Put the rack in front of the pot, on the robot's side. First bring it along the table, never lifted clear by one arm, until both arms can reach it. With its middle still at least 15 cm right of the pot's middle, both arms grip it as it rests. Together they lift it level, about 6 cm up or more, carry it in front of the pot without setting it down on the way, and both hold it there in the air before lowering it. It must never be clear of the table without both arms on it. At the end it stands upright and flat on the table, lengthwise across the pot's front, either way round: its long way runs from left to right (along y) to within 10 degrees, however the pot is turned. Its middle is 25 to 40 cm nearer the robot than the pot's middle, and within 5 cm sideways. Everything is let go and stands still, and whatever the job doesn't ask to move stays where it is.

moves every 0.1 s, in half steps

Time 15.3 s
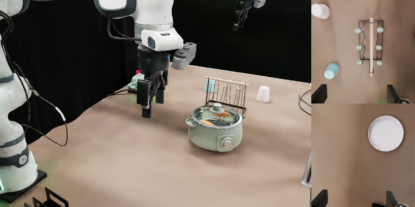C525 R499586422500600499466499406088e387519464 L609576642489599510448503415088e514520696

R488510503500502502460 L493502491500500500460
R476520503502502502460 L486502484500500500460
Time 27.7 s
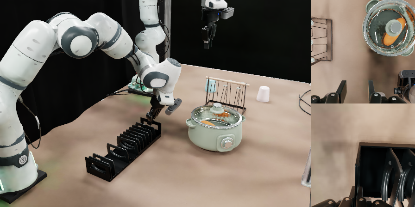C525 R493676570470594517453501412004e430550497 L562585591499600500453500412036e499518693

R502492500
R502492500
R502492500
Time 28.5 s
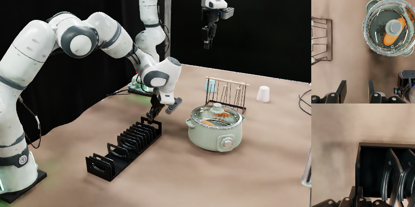C525 R493675570470594517453501412005e429549497 L562585591499600500453500412036e499518693

R498500500500500502524 L492502497
R500484500498500500523 L484506494
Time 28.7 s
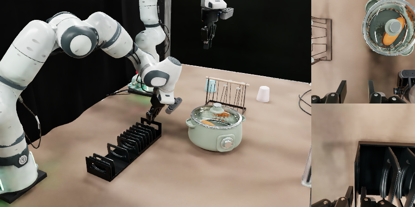C525 R493674570469594517453501412020e429549497 L561585591499600501453500412036e499518693

R502470500498500496513 L479510494
R497446494496500496500 L461520488
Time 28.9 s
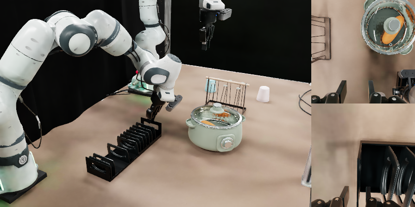C525 R493670570471594517453501412029e428547497 L558586590499600501453500412036e498518693

R491436487496500496500 L448526482
R481444470497500494540 L442530480
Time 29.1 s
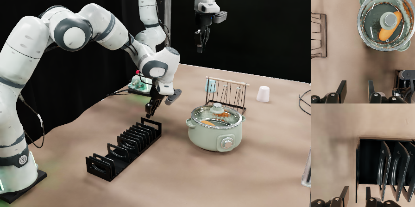C525 R492663569472595515453501412030e424542495 L552589588499600501453500412036e496518694

R475458455497502494540 L444530482
R468474442497502494540 L447532484
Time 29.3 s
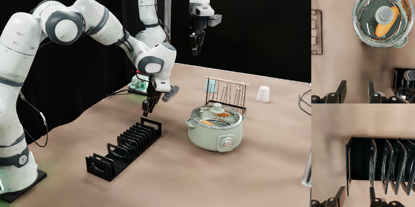C525 R489659564475596514453500412045e419537493 L547593586499600501453500412036e495518694

R468478442497500494532 L446532482
R466484442497500494523 L446534482
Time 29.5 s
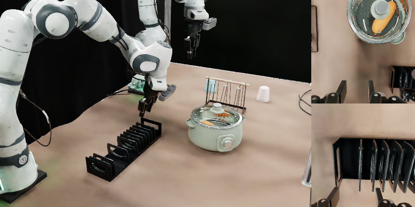C525 R486656558477596513453500412063e414533490 L541596584499600501453500412036e493518694

R466486442497502494514 L448534482
R466490440497500494505 L449536485
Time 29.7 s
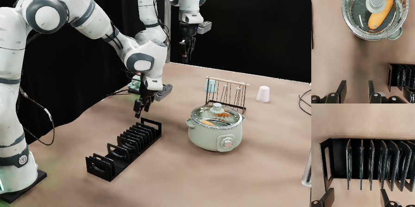C525 R483655551479597511452500412072e409529488 L535600583499600501453500412036e492518694

R464492438499500494500 L450536483498502500500
R464496440499500494500 L450540483
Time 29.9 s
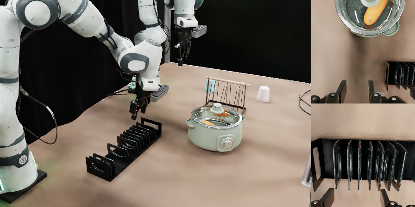C525 R479654545481598511452500412073e403525485 L530604581499600500452500412036e492518694

R464496440499500494500 L452540483
R466496442497502494500 L453542483
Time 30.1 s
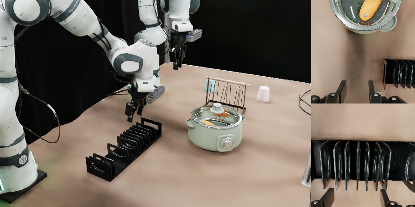C525 R475653539483598509452500412073e398523483 L525608580499600500452499412036e491518693

R466496440497502494500 L453542483
R466496438497500494500 L455546483
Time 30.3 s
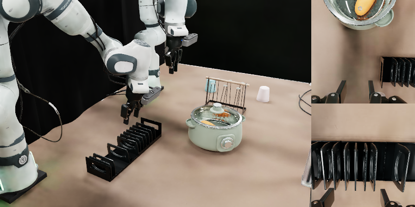C525 R472653533485598508452500412073e392521481 L520612578499600500452499412036e492518692

R466498438497500494500 L457546484
R466500438497500494500 L457548484
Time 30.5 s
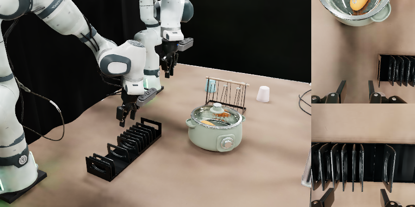C525 R468652526487599507452500413073e387519479 L515617577499600500452499412036e493518691

R466500438497500492500 L459548484
R466498438499500492500 L459550484
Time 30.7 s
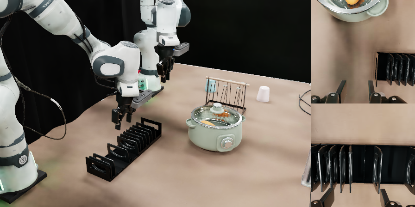C525 R465652520489599506452500413073e381518477 L511622575499600500452499412036e494519689

R464498438499500494500 L461550484
R464500440497500494500 L463554484500502498500
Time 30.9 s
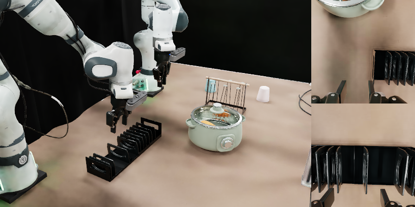C525 R461652513491599505451500413073e374517475 L507628574499600500452500412036e496519686

R468500442497500494500 L465554486
R466500440497500494500 L465554486
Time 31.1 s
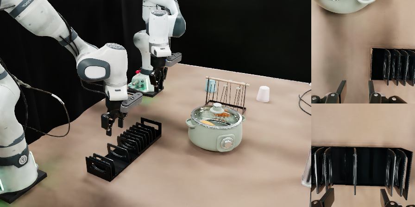C525 R457652507493600503451500413073e368517474 L503633573500600500451500413036e498520683

R466500436497500494500 L469554487
R480500462 L483532490
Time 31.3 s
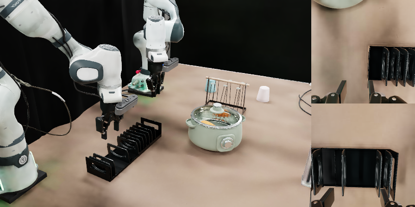C525 R454652501495600502451500413073e363517473 L500639572500600500451500413036e500521681

R483500470498500496500 L485528490
R485500470 L485528492
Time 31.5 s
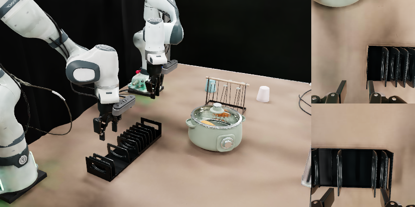C525 R453652500496600502451500413073e361517472 L499640571500600500451500413036e501522680

R478502460498500496500 L479538492
R486500476 L489524493
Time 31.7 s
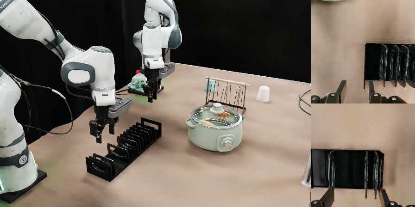C525 R451652495497600501451500413073e356518472 L496645571500600500451500413036e503523677

R490500485 L499514494
R492500483 L494512495
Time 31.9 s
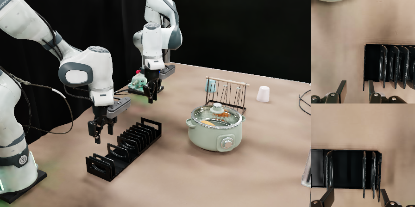C525 R450652494498600501451500413073e354518471 L496646571500600500451500413036e504524676

R490500479500500498500 L490520495
R490498483 L493518493
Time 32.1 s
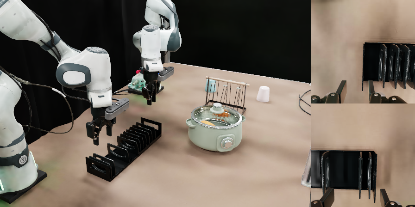C525 R449652492498600501451500413073e353518471 L495648570500600500451500413036e505524675

R491500487 L496514496
R493502485498500498500 L494510495
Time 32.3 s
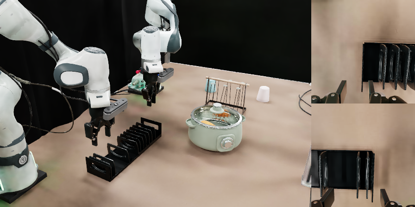C525 R448652490499600501451500413073e351519471 L495649570500600500451500413036e506525674

R495500485 L494512495
R493500487 L494514495
